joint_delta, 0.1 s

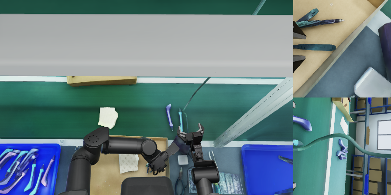R joints 18 -10 1 -108 -8 10 4, 462 -233 125, 95 13 -27, 14 -99 2, 107. L joints -63 10 -104 -90 128 48 65, 240 -58 42, 0 0 -100, -76 -65 0, 29. Camera 67 -5 1356, 41 1 -91, 1 -100 0

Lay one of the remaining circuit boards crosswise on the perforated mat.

L506495495515484500486499
